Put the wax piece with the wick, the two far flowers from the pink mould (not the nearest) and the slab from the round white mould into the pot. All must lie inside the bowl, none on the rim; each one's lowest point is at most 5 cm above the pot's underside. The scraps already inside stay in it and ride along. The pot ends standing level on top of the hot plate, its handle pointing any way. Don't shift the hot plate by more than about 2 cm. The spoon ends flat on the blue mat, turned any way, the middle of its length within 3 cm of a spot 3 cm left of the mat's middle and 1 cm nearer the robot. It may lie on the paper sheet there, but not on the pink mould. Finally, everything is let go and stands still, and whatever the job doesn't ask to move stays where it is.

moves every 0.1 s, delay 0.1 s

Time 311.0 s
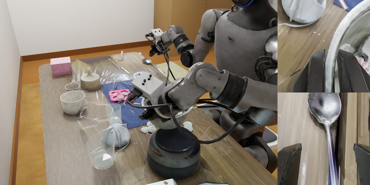C530 R521611535469569566590498544040e556591473 L511593380463570561566473570008e567565350

L512508470
L505509481
L501508487
L498507491499497501492
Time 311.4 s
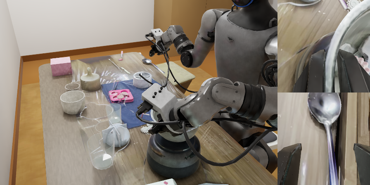C530 R521611535469569566590498544040e556591473 L516596372464569563569474568008e574565347

L498509492499497501492
L498506493499497501492e501507502
L498502493499497501492
L498500492499497500492
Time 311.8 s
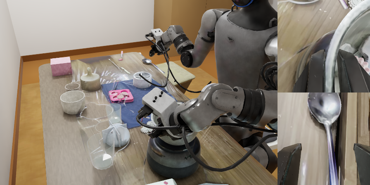C530 R521611535469569566590498544040e556591473 L516598372464568564569474567008e574567347

L499500492499496500492
L499500492500496500492
L499500492500496500492
L499500491499497500492
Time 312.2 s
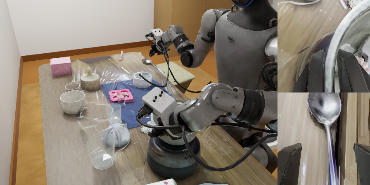C530 R521611535469569566590498544040e556591473 L516598373464568563569474567008e574568347

L499501491499497500492
L499501492499497499492
L499500492500496499492
L499500492500496499492
L499500492500496500492
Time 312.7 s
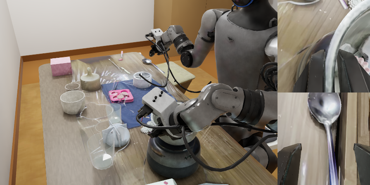C530 R521611535469569566590498544040e556591473 L516598372464568563569474567008e574568347

L499500491499496500492
L499501491499496500492
L499501491499497500492
L498501491499497500492
L499501492499497500492
L499500492499496499492
L499500492499496499492
L499500492499496500492
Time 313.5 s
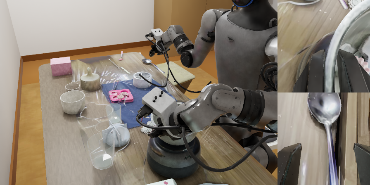C530 R521611535469569566590498544040e556591473 L516598372464568564569474567008e574568347

L499500492499497500492
L499500492499497500492
L499501492499497500492
L499500492499497500492
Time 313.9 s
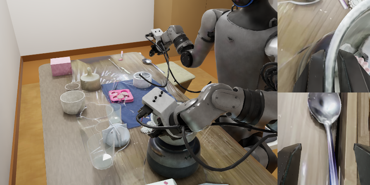C530 R521611535469569566590498544040e556591473 L516598372464568563569474567008e574568347

L499500492499497500492
R499507505500499500482 L499500492500497500524
R498514510500499499482 L499500492500497500524
R495523515501497498490 L499501492499496500518
R493526517502496498500 L499501492499496499500
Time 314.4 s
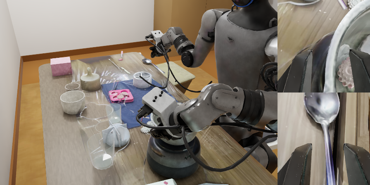C530 R521614537469569565590498545024e557590474 L516598372464568564570474567030e574567347

R495527514501497498500 L497492490499496499500
R497526510 L496482487499496499500
R499521506 L495474485499496500500
R500518504 L496472483499496499500
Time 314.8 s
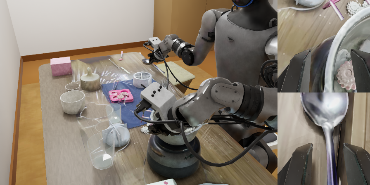C530 R520625540468570564588496547023e557589476 L514592372463568564570475567031e574565346

R500509503 L509475474499491502500
R500503502 L521480464499485505500
L527485467500483508500
L521485477500485511500
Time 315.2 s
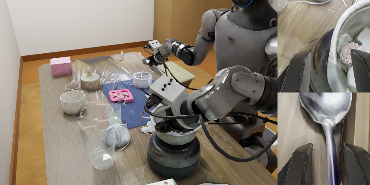C530 R519627541468569565588496547023e557589476 L521587363454568558562478575031e581562344

R501502500500500499477 L519486480499486511500
R501502500500500499477 L518485478498486512500
R501501500500500499491 L518484477498485512500
R501502499500500500494 L517482477498485513500e536508506
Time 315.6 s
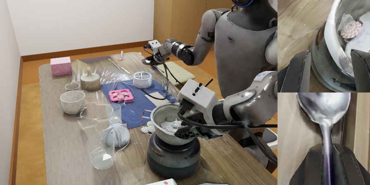C530 R519627541468568565588496548007e557589476 L528587358442564551553481583031e594563343

R500495498500500500494 L517480476497485513500e532513509
R499487498500500500494 L518481473495484513500
R498481498 L528484465494479514500
R496477500 L537483460494475516500
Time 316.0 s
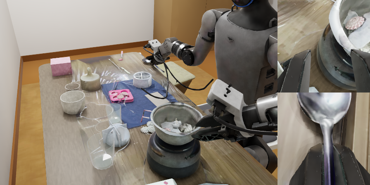C530 R519624540468569565588495548007e557589476 L537584353426553540539487591031e609569348

R496483501 L537484461494476514500
R497490501 L530484466493480512500
R499496500 L518490477494488506500
R498496501 L510496486496494501500
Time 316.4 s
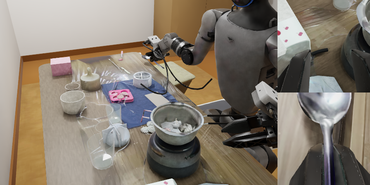C530 R519621540469569565588495548007e557589476 L547580344412542521520494598031e618575356

R498496501 L505500491497497498500
R498498501 L504503493499497497500
R498498501 L504503493499497497500
R498497501 L504504493499497497500
R498497501 L504504493499497497500
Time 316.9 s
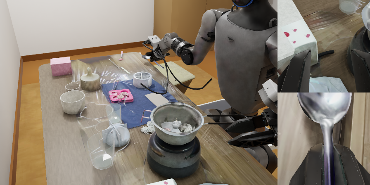C530 R519621540469569565588495548007e557589476 L547578343410540519519497598031e619576357

R498497501 L504504493499497497500
R498497501 L504504493499497497500
R498497501 L504504493499497497500
R498497501 L504504493499497497500
R499497501 L504504493499497497500
R499497501 L504504493500497497500
R499498501 L503503494500498498500
L502502496
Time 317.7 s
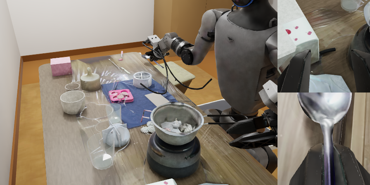C530 R519620541468569565588495548007e556589476 L548579343411541518518497598031e620576357

L502502497
L502501497
L502501497
L501501497
L501501497
L501501498
L501501498
L501501498
L501501498
L501501498
R499490494500493500494 L501501498
R498480487500487500494 L501501498
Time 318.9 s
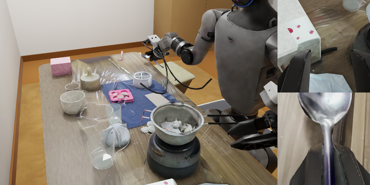C530 R518619541467568565587496549007e558589477 L548579342411541517517497598031e620576357

R496478468500475500494 L501501498
R492485450498466499494 L501501498
R489491438499460500494 L501501498
R487494435499459501494 L501501498
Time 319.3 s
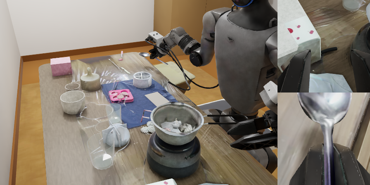C530 R518614530450569553569494572007e567590477 L548579342411542517517497598031e620576357

R488498433499459501494 L501501499
R488497434499459501494
R489498433499460501494
R491499434499460501494
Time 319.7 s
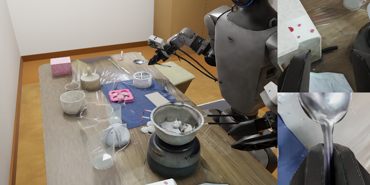C530 R514613505430569517519495598007e580588478 L548579342411542517517497598031e620575357

R492499434499460501494
R493499435499460501494
R493500436499461501494
R495501438500461500494
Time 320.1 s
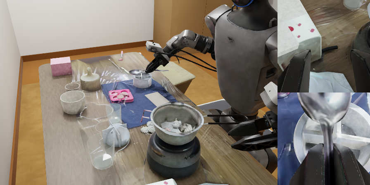C530 R510612481430568479469497595007e583584482 L548579342411542517517497599031e620575357

R496503441500462500494
R497505443501462500494
R497513451500466500494
R498520458500468500494
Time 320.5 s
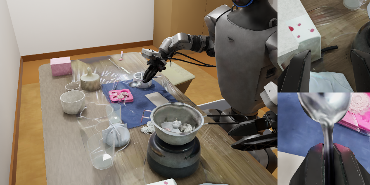C530 R509613460447568448427496569007e576583486 L548579342411542517517497599031e620575357

R499528473500476499494
R500531485501482499494
R500529496501490499494
R499526501501493500494
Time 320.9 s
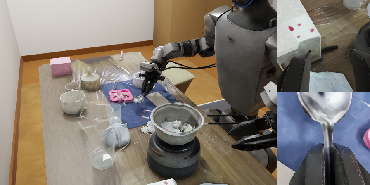C530 R508621452463568437413497549007e570583486 L548579342411542517517497599031e620575357

R499516503
R499507503
R499501503
R498501503
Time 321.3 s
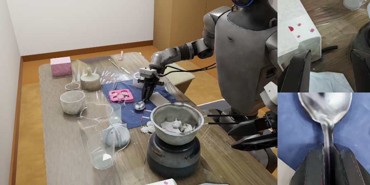C530 R509626451467568435410497543007e568584485 L548579342411542517517497599031e620575357

R498501503
R498501503
R498501503
R498501503
R498501503
R498501503
R499501502
R499501502
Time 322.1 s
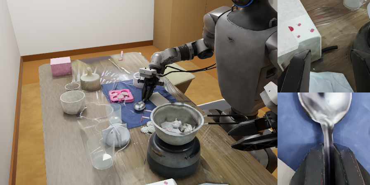C530 R509626451467568435410497543007e568584485 L548579342411542517517497599031e620575357

R499501502
R499501502500502500516
R499501502500502500516
R500500502500501500512
hold
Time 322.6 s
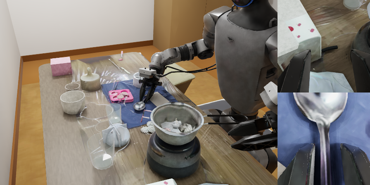C530 R508626452465568435411497545020e568584485 L548579342411542517517497599031e620575357

R500488501502500499500
R500476502504500498500
R485464504512499494519
R470459503518499490519
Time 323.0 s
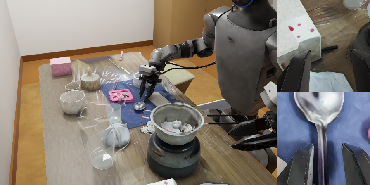C530 R508622453467572439410496544025e564582486 L548579342411542517517497599031e620575357

R453474506523500486510
R450495509525501482500
R461517514522503484500
R477529518520503487500
